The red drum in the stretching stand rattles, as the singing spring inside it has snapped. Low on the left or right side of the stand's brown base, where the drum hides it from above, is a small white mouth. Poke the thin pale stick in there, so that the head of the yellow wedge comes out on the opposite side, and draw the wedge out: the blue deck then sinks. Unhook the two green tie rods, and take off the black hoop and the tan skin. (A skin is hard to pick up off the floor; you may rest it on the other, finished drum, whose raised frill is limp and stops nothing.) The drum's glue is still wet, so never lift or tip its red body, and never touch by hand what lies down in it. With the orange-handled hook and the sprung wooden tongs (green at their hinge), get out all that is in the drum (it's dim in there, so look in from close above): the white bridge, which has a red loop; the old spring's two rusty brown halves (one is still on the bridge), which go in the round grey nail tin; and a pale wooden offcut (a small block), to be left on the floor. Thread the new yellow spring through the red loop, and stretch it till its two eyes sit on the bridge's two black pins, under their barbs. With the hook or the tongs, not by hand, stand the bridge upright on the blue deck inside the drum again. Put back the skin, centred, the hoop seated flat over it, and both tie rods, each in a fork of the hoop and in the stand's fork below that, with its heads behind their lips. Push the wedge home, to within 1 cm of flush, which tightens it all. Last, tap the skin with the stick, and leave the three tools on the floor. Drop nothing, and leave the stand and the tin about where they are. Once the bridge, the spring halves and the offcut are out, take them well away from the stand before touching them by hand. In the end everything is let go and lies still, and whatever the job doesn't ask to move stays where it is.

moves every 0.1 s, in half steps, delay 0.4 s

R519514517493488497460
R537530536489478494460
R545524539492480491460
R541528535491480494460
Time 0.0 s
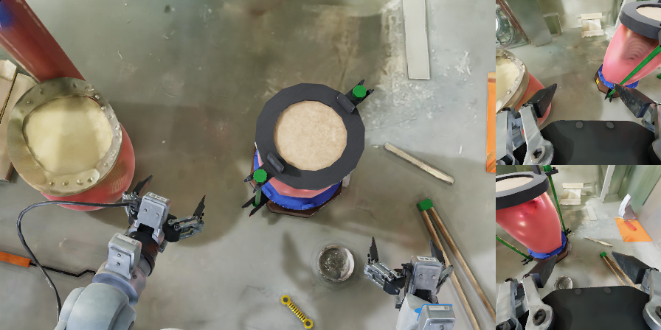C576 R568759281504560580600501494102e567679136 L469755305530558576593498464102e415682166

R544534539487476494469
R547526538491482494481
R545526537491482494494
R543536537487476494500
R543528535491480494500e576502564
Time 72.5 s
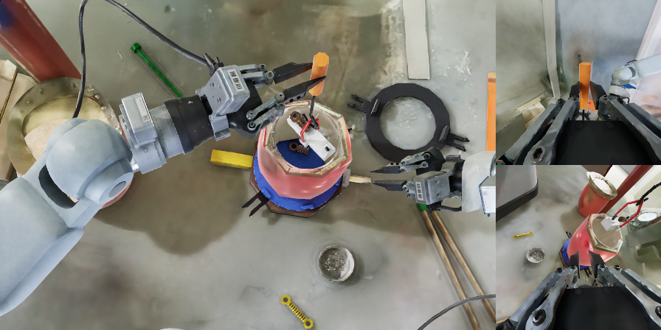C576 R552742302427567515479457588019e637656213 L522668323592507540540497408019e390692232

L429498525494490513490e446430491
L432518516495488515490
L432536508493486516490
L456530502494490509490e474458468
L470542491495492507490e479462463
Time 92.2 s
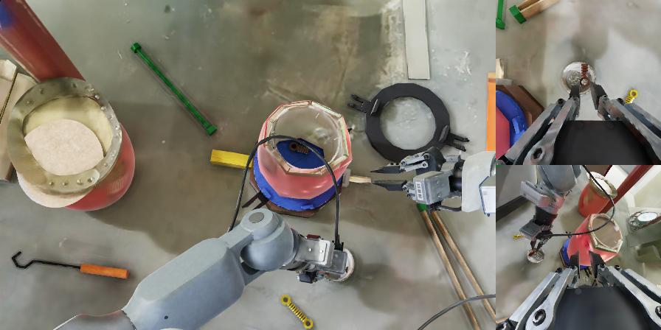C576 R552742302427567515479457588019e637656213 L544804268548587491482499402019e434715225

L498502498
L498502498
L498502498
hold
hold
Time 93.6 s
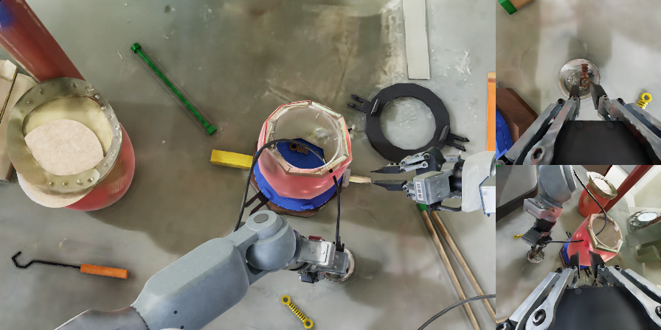C576 R552742302427567515479457588019e637656213 L546811268548587490482499402019e437716227

hold
hold
hold
L500460500
L500418498
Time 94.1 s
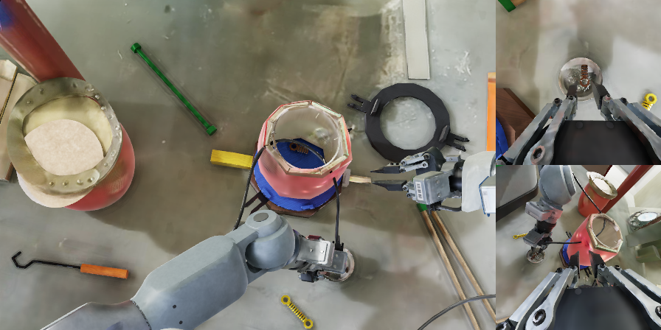C576 R552742302427567515479457588019e637656213 L546813269548587490482499402025e436716230

L492418491501512496515
L480444479501522494515
L459478473499528496511
L456492469499532496500
L451500466500534498500
L451500464500536498500
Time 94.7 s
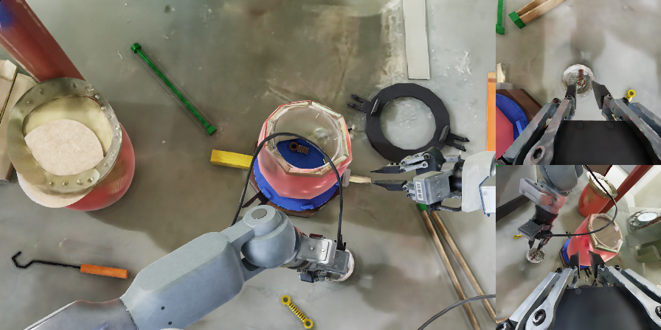C576 R552742302427567515479457588019e637656213 L544801267548587488477499403033e431714231

L451500466498536498500
L451500466498534498500
L452504468499534496500
L456506469499530496500
L470506481500518500500
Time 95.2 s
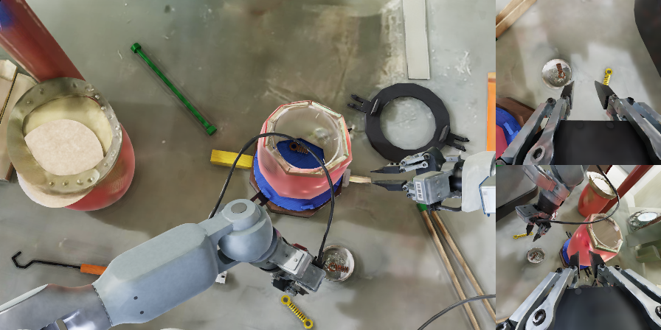C576 R552742302427567515479457588019e637656213 L532799258544586473449499414039e421711237

L486516492500508500500
L495526497
L496530499
L498524498498502500500
L498518498
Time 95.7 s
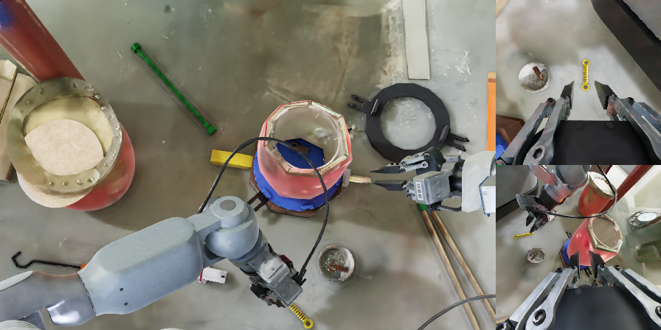C576 R552742302427567515479457588019e637656213 L522801251538585463430499428039e416708242

L498516500
L500514498
L500514498
L500514498502502500500
L500510500
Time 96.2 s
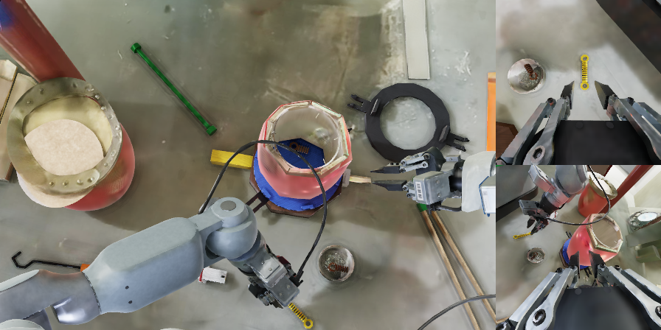C576 R552742302427567515479457588019e637656213 L521806251537584461429499429039e417709242

hold
hold
hold
hold
L500510500
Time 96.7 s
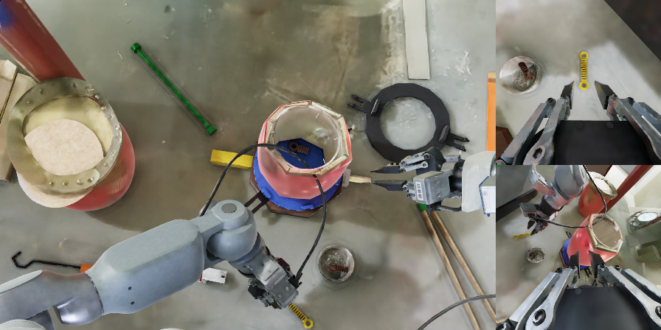C576 R552742302427567515479457588019e637656213 L521809250537585462429499430039e418709242

L498518500
L494524499498502500500
L496526499
L496520501
L497512496
R484518480496502501526 L498504498500502502461
R471536461494504499526 L498502500500502502461
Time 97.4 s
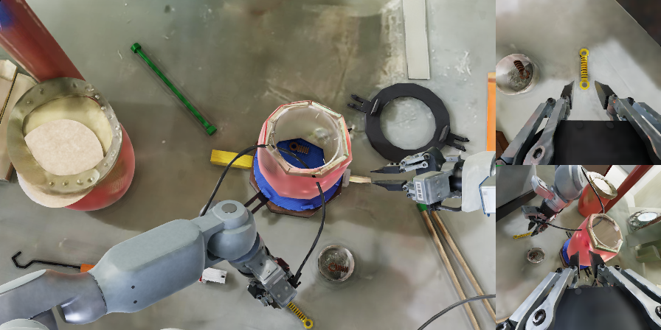C576 R552742302427567515479457588019e637656213 L521813250537584461428500431039e420710242

R460546444492502499519 L498502502500500500471
R473526462494500501506 L498502500500498500482
R472526466494502501500 L494474501500498500482
R467534461494504499500 L490446502500496500482
R456544445490502502500 L492428503
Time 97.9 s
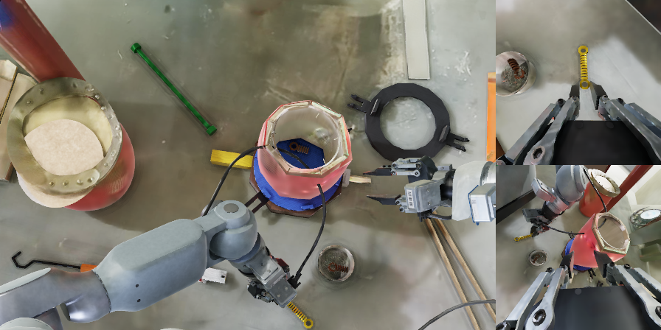C576 R548747298428568515481459589042e637657212 L521814250536584460427499431019e420710243

R469526465494500501500 L500452500
R468528471494504501500 L479466508500490498490
R460534469492506499500 L452470515500480500490
R449546452488506500500 L437468521500476502490
R446542461490508502500 L442464518500476500490
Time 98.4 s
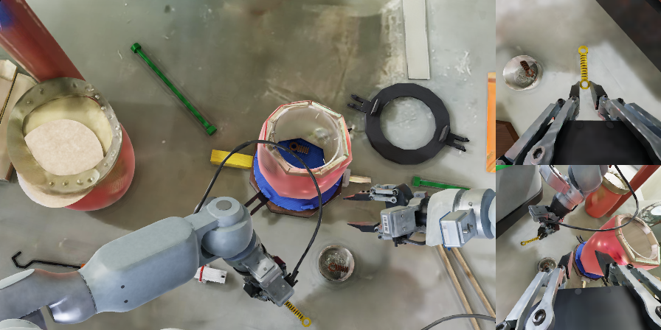C576 R541755288428568513483465592045e636660211 L519806251537585461428499430019e415708242

R447544465490510502500 L441466521500476498490
R445544467488510500500e479544496 L435470522500476498490
R465528476492504499500e485532495 L460480513500484500490
R462524480494506501500 L459482511500484500490
R456534483492512499500 L450474515500480498490
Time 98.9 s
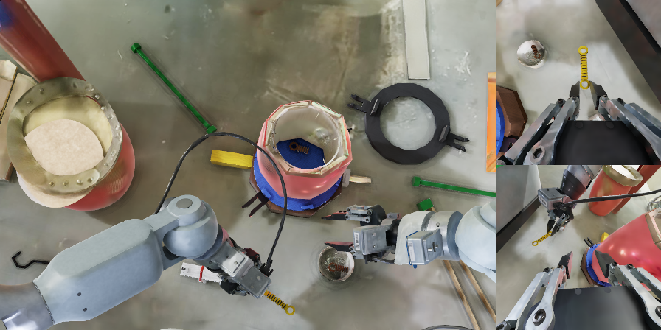C576 R531765281429569513489472595045e633665211 L507798256543585468442499419019e402701237

R440544470488512500500 L427476523500476502490
R464528478492506501500 L458482514500486500490
R466530480492506501500 L457486508500490500490
R458540481490512500500 L445486512500486500490
R440544470488512500500 L426490517500484502490
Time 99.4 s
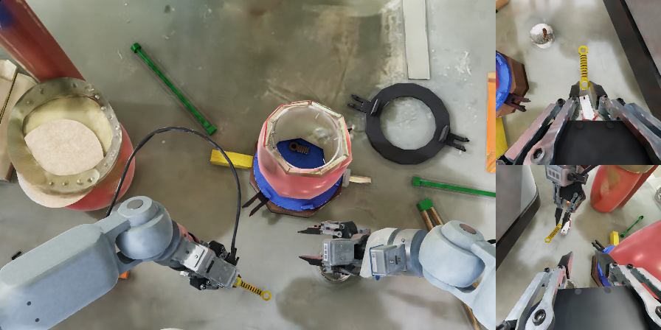C576 R520774275431571513497479598045e629674210 L494793261548584477457500410019e389692230

R464528480492508499500 L455492510500490500490
R466528482492508499500 L453498508498492500490
R460538481490510500500 L443498510498492498490
R442544470488512502500 L420502516500490502490
R466530480492508499500 L446502508500492502490
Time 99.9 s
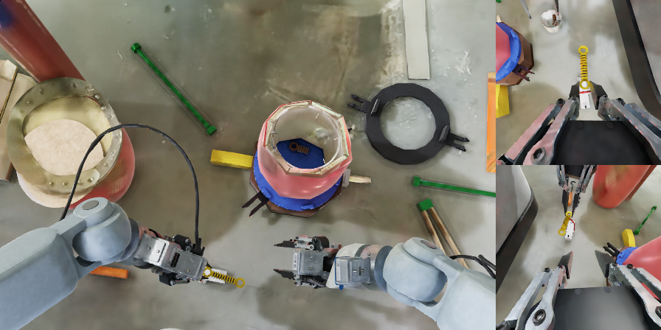C576 R510782270432572513505487599045e623682211 L480789265550585483468500405019e380681227

R466532480492508499500 L450502505498494502490
R456540481490510500500 L441502509500492500490
R442546472488512500500 L420506516500490502490
R468530481492508499500e467530486 L448504505498494502490
R474536490e466528492 L468514504498496500490
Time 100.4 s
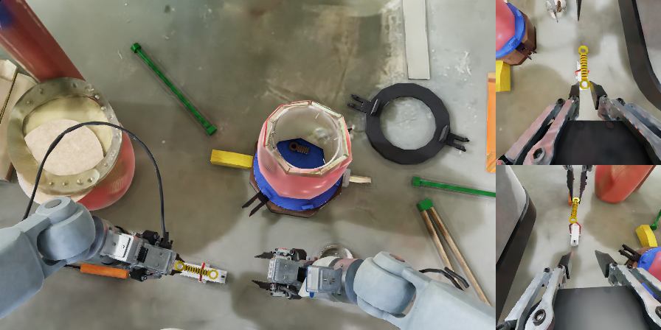C576 R500790266433573513513494599045e616690210 L467789268552584486475499403019e375673226

R474546503 L480522504e506512489
R466546502498502500500 L474526505500496502490e508514488
R477542498 L480520504
R487526498 L488512500
R495512497 L494518501
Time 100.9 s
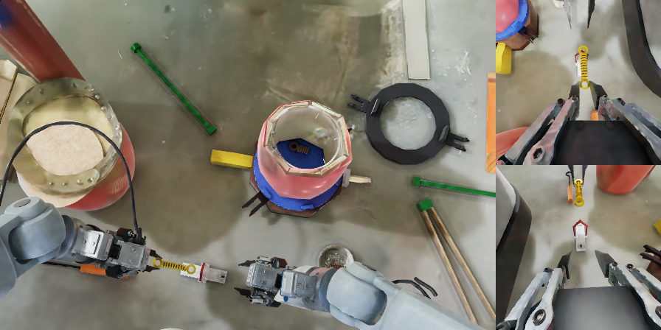C576 R491799263434574513519500598045e608698209 L456791270553584488479499402019e372667225

R498504498 L496522503
L498522498
L496518499
L498514498
L498514500
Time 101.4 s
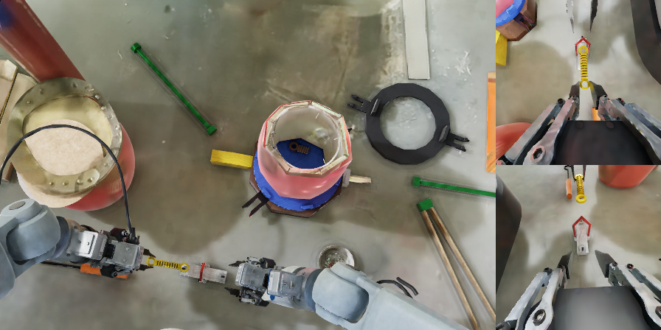C576 R487806263434574513520501598045e602702210 L453796271552585489481500402019e374670224

L498516500
L498514500
L498508500
hold
hold
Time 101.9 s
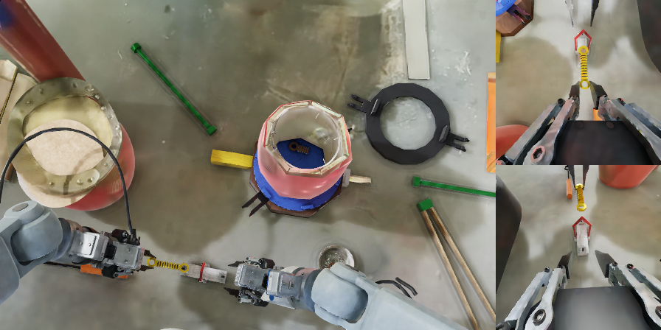C576 R486806263434574513520501598045e602702210 L452800271552585489481500402019e375673223

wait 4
R494512501 L504504497
R490522502 L509506496
R490522502 L509506496
R496520501 L506504499
R494516501 L504504499
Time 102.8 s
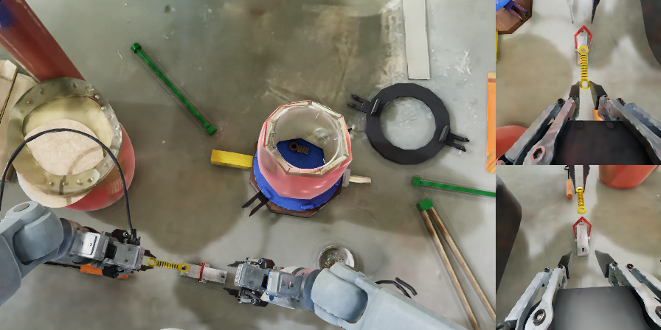C576 R486806263434574513520501598045e601702211 L452801271552585489481499402019e376675223

R494516501 L506506499
R494514501 L506506499
R496514501 L504504501
R498510500
R498510500
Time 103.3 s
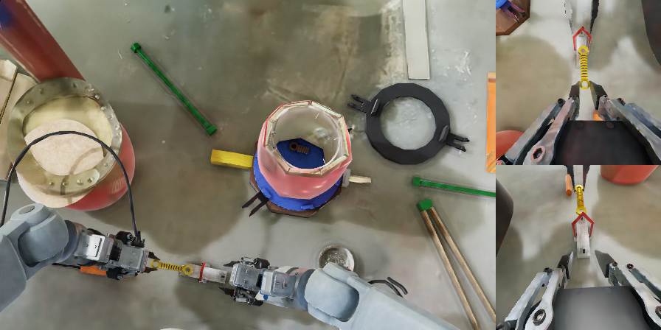C576 R484810263434574513520501598045e598705212 L454803270552585489480499402019e377676223

R498506500500502500460
R500502500500502500460
R500500500500500500466
R500500502500500500475
R500500502500500500475
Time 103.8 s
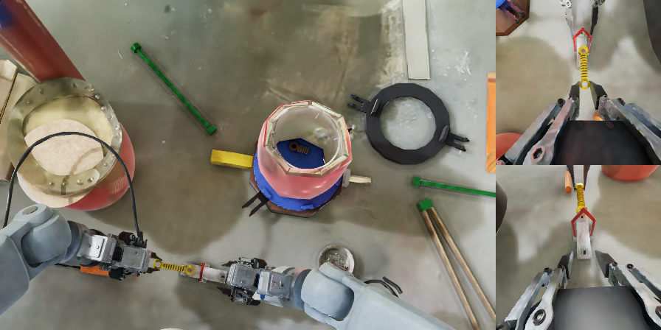C576 R482813263434574513520501598040e596706212 L455803270552585489481499402019e377677223

R500500502500500500475
R502500502
R502500502
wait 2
L514500498500504500490
L526502495500506500490
L539498493
L541498493501502504490
L543496490
L543492492501502504490
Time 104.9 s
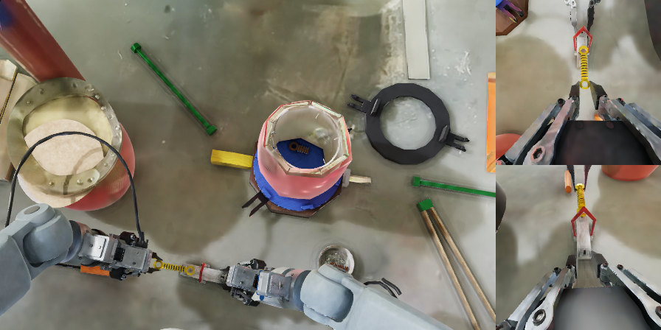C576 R482813263434574513521501598026e596706212 L456804270551585489479499402019e378678223

L527496493
L528494495501500504490
L519498495501500508490
L523494494503502506490
L518494497
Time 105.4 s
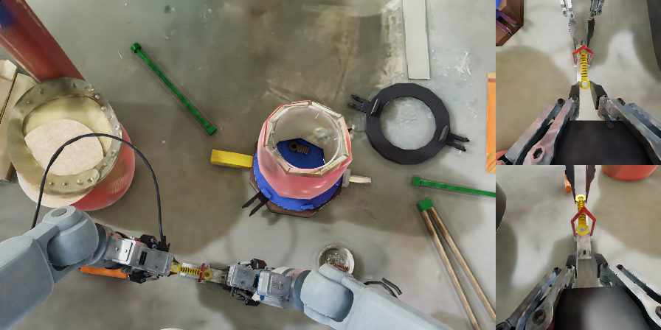C576 R482813263434574513521501598026e596706212 L464804268548587488478499402019e381681223

L516496497501500504490
L514498498501500508490
L521494494501500508490
L517494495501500506490
L512496498
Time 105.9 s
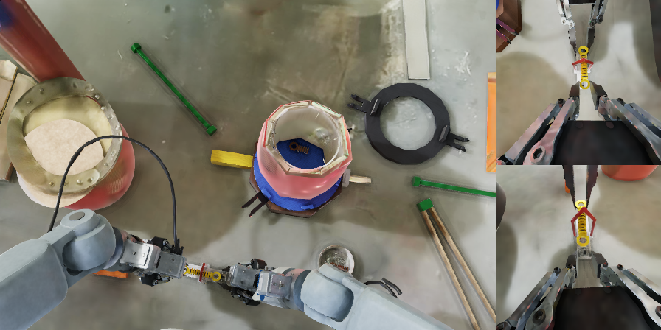C576 R482813263434574513521501598026e596706212 L468803267543589490478499402019e382683222

L504498499
hold
hold
hold
L502500500500502502490
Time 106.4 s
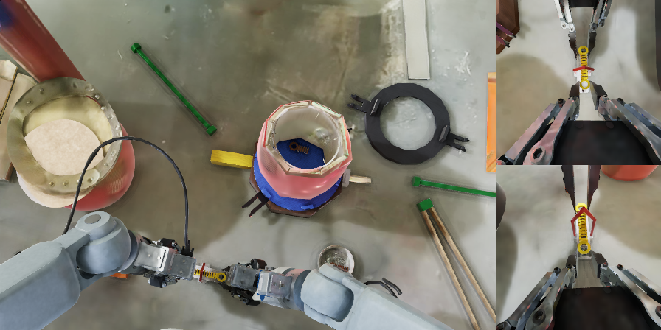C576 R482813263434574513521501598026e596706212 L471803267539592491479499402019e383685223

L502502500
L504500501
hold
L500504500501500504490
L502508500
L506508497501500504490
L500510500501500506490
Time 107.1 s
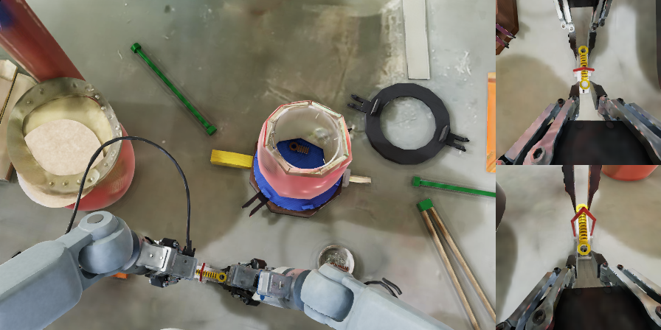C576 R482813263434574513521501598026e596706212 L471803267538592491478499403019e384685223

L502510498
L500510498501500504490
L498506500
hold
L494500501
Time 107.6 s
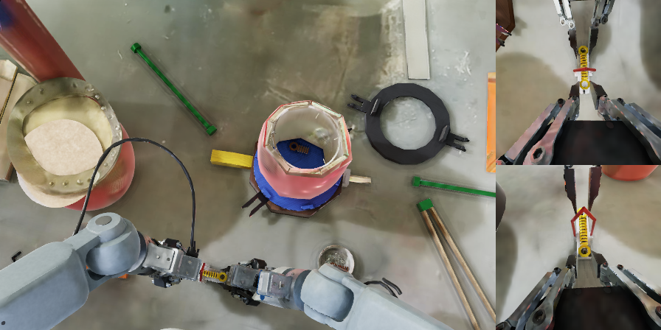C576 R482813263434574513521501598026e596706212 L471805267534594491478499402019e385687223

L490500502
L486500502
L484500503
L482502501
L480502502498498498490
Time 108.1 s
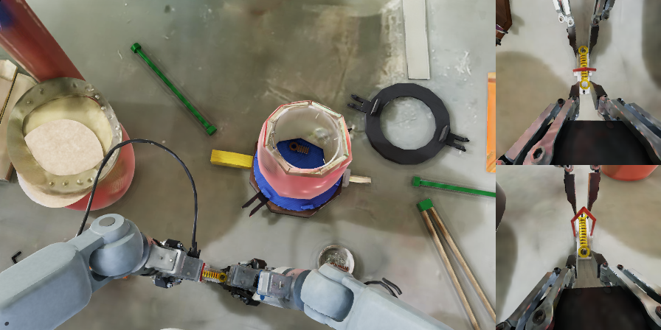C576 R482813263434574513521501598026e596706212 L471806267533594492478499403019e386688223

L480502502
L478502504
L484502503
L488504500
L490504500
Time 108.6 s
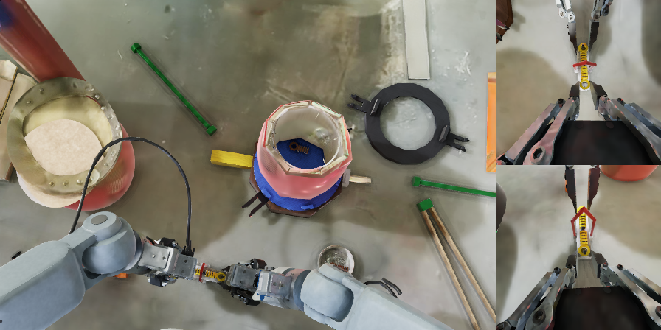C576 R482813263434574513521501598026e596706212 L469806267534594491478499402019e384686223

L490504500
L490504500
L490504500
L490502502
L492502501
L496502499
L496502499
L496502501
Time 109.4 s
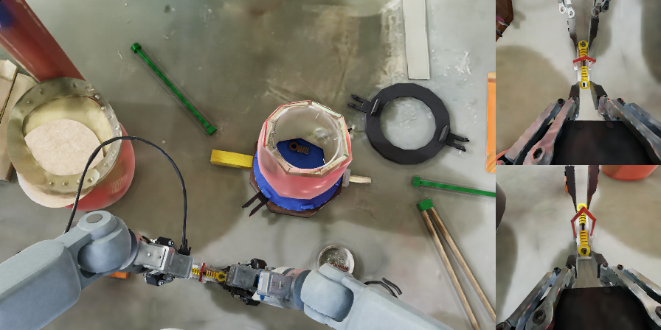C576 R482813263434574513521501598026e596706212 L468806268535593491478499402019e384685223

L496504501499500496490
L496506501499500492490
L494504501
L496502501
L496504501499500494490
L498510500498500488490
L496512499496500487490
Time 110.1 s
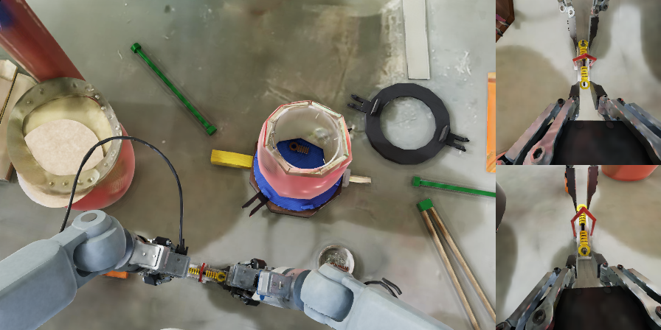C576 R482813263434574513521501598026e596706212 L467806268538592491478499402019e383685223

L496512499496500487490
L498514500497500484490
L500514500497500484490
L498508500497498492490
L498502500
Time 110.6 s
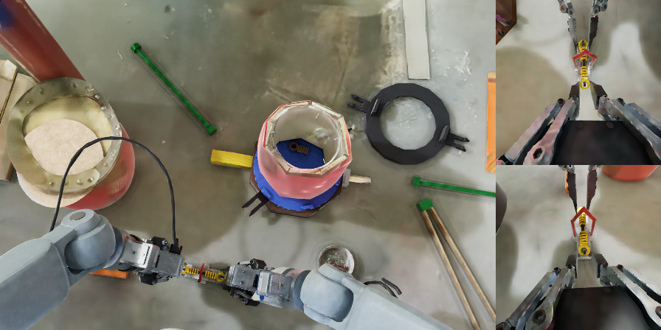C576 R482813263434574513521501598026e596706212 L467808267545588489478499403019e383685223

L502500502
L504500501
L508500499
L510500498
L508498499
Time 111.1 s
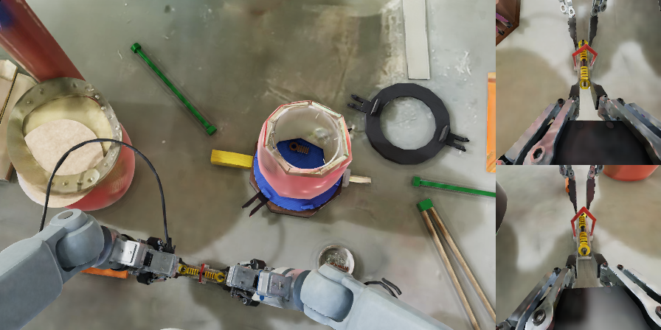C576 R482813263434574513521501598026e596706212 L467809267552584488478499402019e384686223

L506498499
L504498499
L504498499
L504498499
L504498499
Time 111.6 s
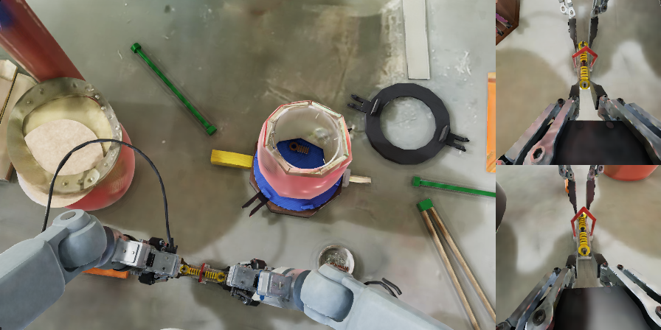C576 R482813263434574513521501598026e596706212 L468810267552585488479499402019e385686223

L504498499
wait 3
R500500500500500498520 L502500500500502498514
R500500500500500498520 L502500500500502498514
R498498498500500500518 L500502500500500500512
R491494495498500502506
R491496495
R489496494
R489494494
R510456490498500502516 L489454508502500500487
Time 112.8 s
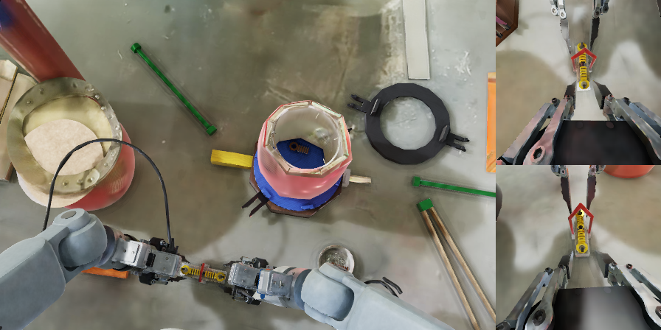C576 R484814264435575514521501598044e596706212 L468809267552584487477499403031e384686223

R532420486498502500516 L478410514502500500487
R547426490498508498511 L491404528506502499490
R541446489493514497500 L518422531506504497500
R549462487491516495500 L528432532506504497500
R527474491496510499500 L515456528506502497500
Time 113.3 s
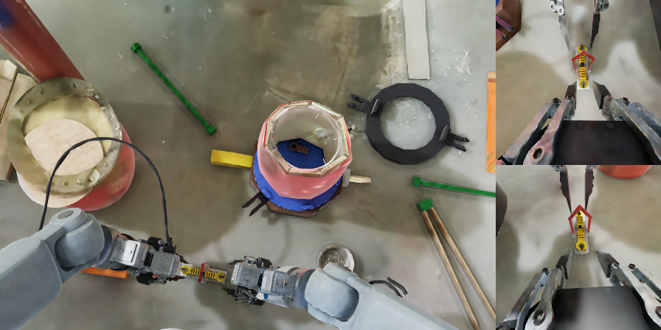C576 R487810263436576514523501597053e599704211 L466804268552585487478499402025e382684223

R529476493495510497500 L517456529506502497500
R541476489493514495500 L520448533506504499500
R557474492493518493500 L530436545510504498500
R531478492495512497500 L522452533508502497500
R529476493495510497500 L521454529506504497500
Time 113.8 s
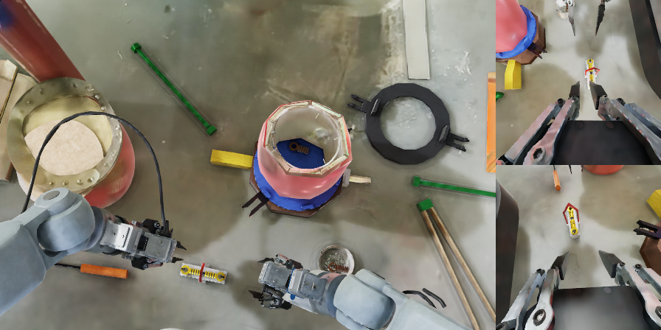C576 R501801263442580517534504594060e611696204 L469788274553584489476503403019e376675226

R543474490493514495500 L520448535506504499500
R557474492493518493500 L528434546509504496500
R531480492493512497500 L520454531508502497500
R531482492493512497500 L520456531506502499500
R544480494493514495500 L522448535506504499500
